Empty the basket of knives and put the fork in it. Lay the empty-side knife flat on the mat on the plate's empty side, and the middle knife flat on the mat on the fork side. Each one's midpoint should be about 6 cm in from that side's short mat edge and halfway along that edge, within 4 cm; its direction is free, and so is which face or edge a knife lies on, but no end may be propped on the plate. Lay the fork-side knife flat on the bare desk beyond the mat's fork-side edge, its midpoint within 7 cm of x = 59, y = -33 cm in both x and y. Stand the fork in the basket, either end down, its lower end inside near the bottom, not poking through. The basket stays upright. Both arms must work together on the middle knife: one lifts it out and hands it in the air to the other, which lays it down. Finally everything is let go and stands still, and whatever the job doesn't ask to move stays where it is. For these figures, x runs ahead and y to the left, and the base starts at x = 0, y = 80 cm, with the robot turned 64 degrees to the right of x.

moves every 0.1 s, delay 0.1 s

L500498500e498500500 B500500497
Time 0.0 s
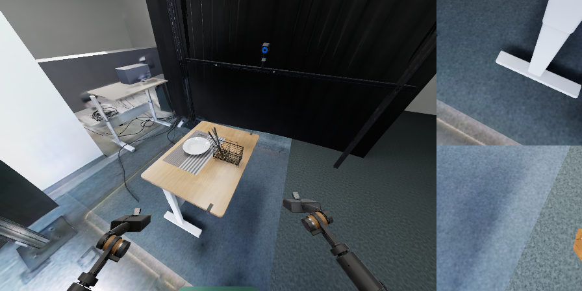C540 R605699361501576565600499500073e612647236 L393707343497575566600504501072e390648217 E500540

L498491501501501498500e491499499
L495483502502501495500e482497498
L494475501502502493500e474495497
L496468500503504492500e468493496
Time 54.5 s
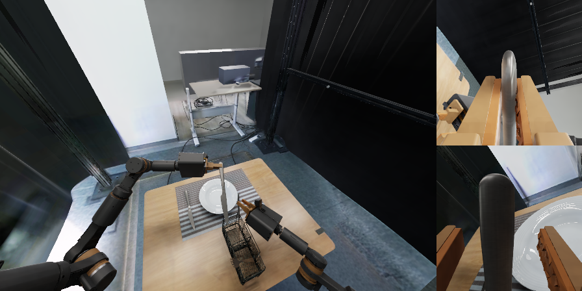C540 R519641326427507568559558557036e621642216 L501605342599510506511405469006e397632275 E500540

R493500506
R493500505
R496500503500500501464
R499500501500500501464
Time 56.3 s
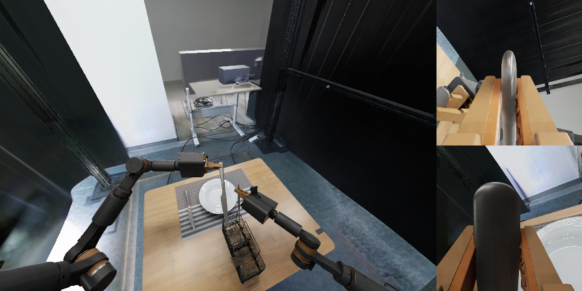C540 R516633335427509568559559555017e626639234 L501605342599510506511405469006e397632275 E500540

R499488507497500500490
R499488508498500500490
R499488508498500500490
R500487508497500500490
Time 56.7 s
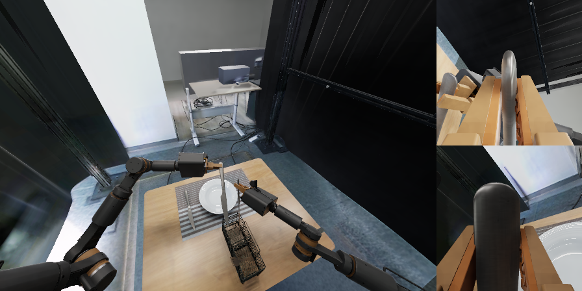C540 R516629339427512568559562552017e629636244 L501605342599510506511405469006e397632275 E500540

R499487507497500500490
R499490506
R500491506498499500490
R501490507496500500490
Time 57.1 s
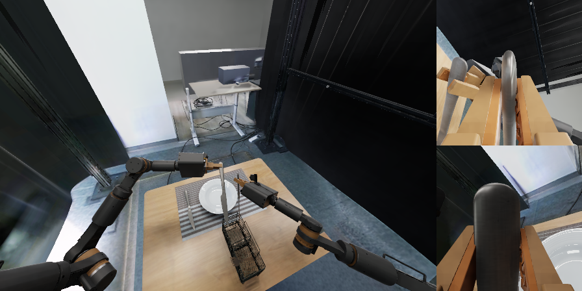C540 R516624342427515567559564550017e632632252 L501605342599510506511405469006e397632275 E500540

R502487509497500500490
R500488508497500500490
R501488508497500500490
R501488508497500500490
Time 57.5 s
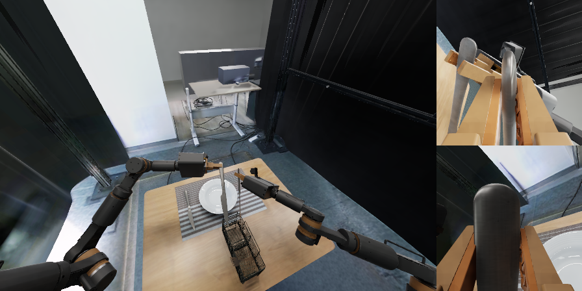C540 R516620345428518566559566546017e634627260 L501605342599510506511405469006e397632275 E500540

R501488509497500500490
R500490506
R501490506498500500490
R501490507496500500490
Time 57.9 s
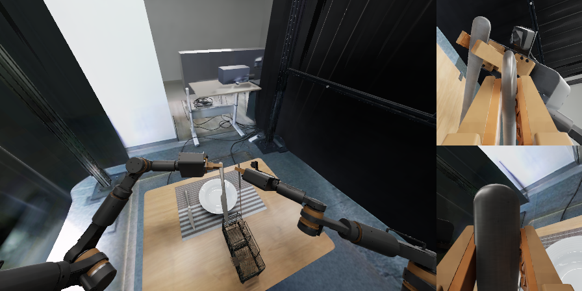C540 R521617351426521564558568544017e642624272 L505608344599510509512405470006e403634275 E500540

R501493505
R500497501
hold
hold
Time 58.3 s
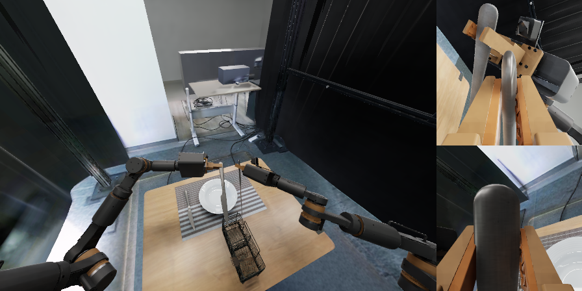C540 R521615353426523563558570543017e642620276 L505608344599510509512405470006e403634275 E500540

R502503506500501499490e499500501
R509510520500504496490e496500504
R517519537500507491490e492500507
R526528551500509487490e488499511
R535535559498511484490e485498513
R543541562496512481490e482498515
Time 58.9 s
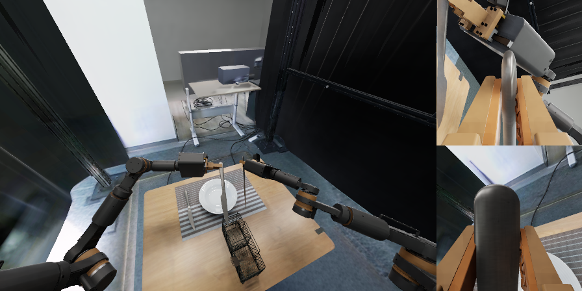C540 R533628374442537572576556532017e638620280 L505608344599510509512405470006e403634275 E500540

R549544560494512480490e480497516
R551547553491510481490e478496517
R550547541488508482490e478495517
R548546529485506484490e478494516
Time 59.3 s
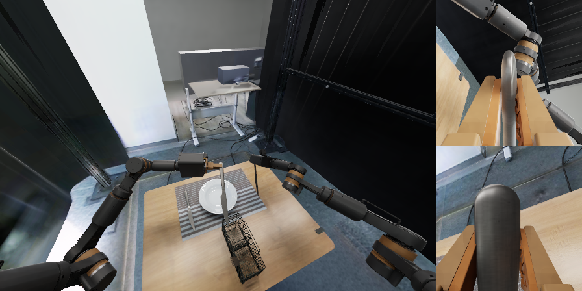C540 R556650397469561573594532513017e629618286 L505608344599510509512405470006e403634275 E500540

R543545518484504486490e478494515
R534541508485502489490e480494513
R525535500485500492490e482494511
R518528496487499495490e485494509
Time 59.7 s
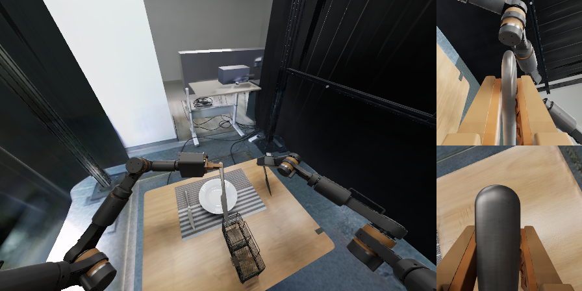C540 R570666401483579559598518505017e621616291 L505608344599510509512405470006e403634275 E500540

R511520495491499497490e490496506
R507512496494499498490e494497504
R501503499e497499502
hold
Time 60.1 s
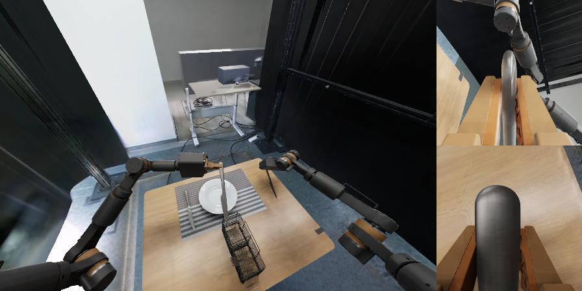C540 R575674399486587548599514505017e617615294 L505608344599510509512405470006e403634275 E500540

hold
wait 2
R500506500
R500512500
R500514500
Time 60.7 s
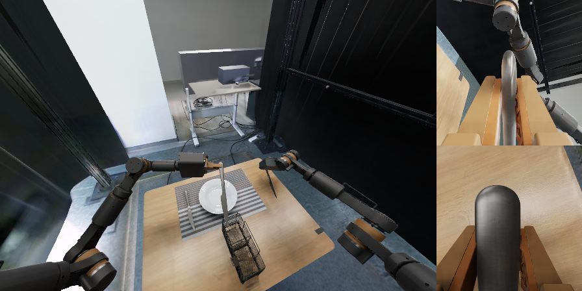C540 R575675400485587548599514505017e616615294 L505608344599510509512405470006e403634275 E500540

R500510499
R500508499
R500509500
R500508500e493506497
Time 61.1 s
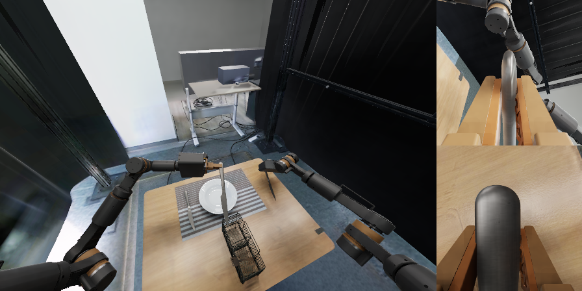C540 R575679400485587548599514505017e615616293 L505608344599510509512405470006e403634275 E500540

R500507499e493506496
R498508499
R499507500
R500504500500500500519
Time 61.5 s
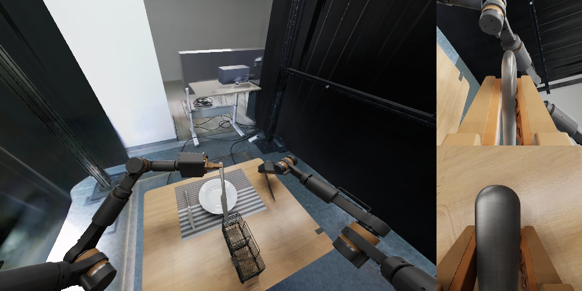C540 R575683400485587548599514505017e613617293 L505608344599510509512405470006e403634275 E500540

R500501500500500500519
R500500500500500500514
hold
hold
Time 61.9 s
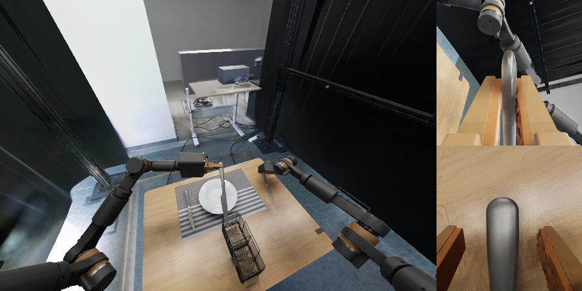C540 R575683400485587548599514505035e612617292 L505608344599510509512405470006e403634275 E500540

hold
hold
R500495499500500500505
R500488499500500500505
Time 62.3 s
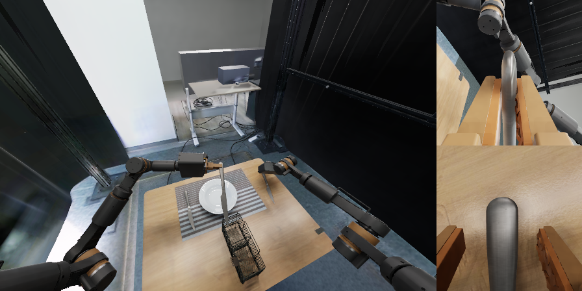C540 R575683399486587547599514505038e613617293 L505608344599510509512405470006e403634275 E500540

R500486500
R500490500
R501491499
R502490497
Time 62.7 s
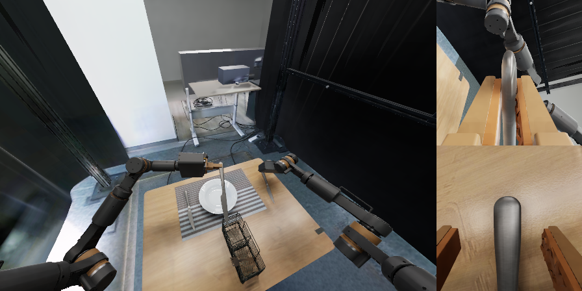C540 R575679399485587547599514505040e614617292 L505608344599510509512405470006e403634275 E500540

R502489496
R502488494
R503488494
R503489494e503506494
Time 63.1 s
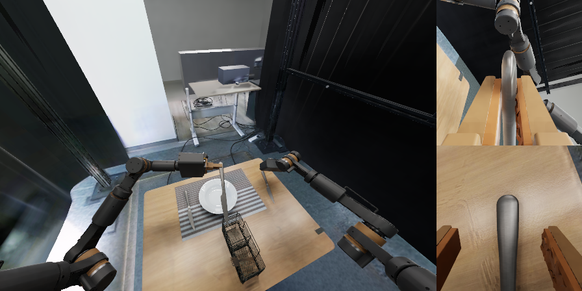C540 R575674397485587547599514505040e617617292 L505608344599510509512405470006e403634275 E500540

R503489493e501506494
R501494496
hold
hold
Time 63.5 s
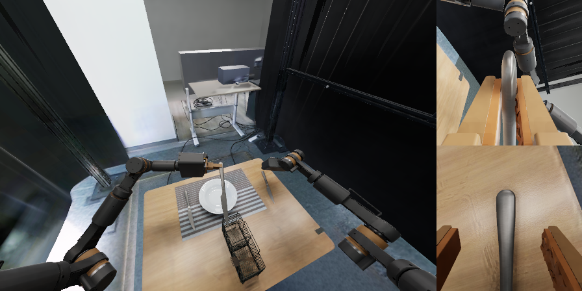C540 R576670395486587548599514505040e618619290 L505608344599510509512405470006e403634275 E500540

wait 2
L502503503499499499496e501500499
L508512511497497496496e504502497
L515525521493494493496e509503495
L518538529489491491496e513504493
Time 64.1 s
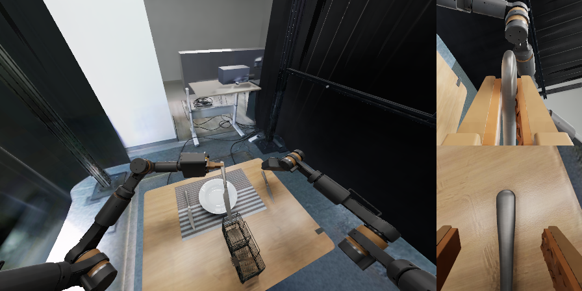C540 R576670395486587548599514505040e618619290 L507611348599505512509404473006e405634275 E500540

L517551533488488492496e515505492
L514561532487486494496e515505491
L510564525487486497496e513504491
L506556518489488499496e510503493
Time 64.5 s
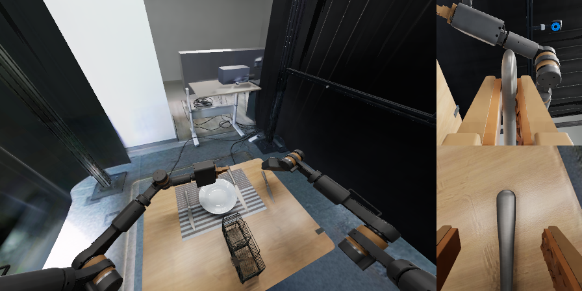C540 R576670395486587548599514505040e618619290 L514634362595498531501400491006e410636271 E500540

L503535509493493500496e506502496
L501514502497498501496e502501498
L500502500
hold
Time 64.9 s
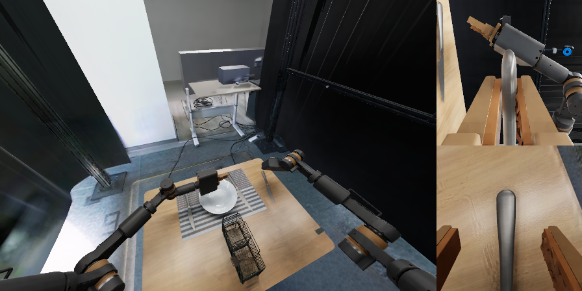C540 R576670395486587548599514505040e618619290 L515647366592501540501400501006e413637269 E500540

hold
hold
R494498497e499502499
R478490489500496501500e496504498
R459481478500491501500e492506496
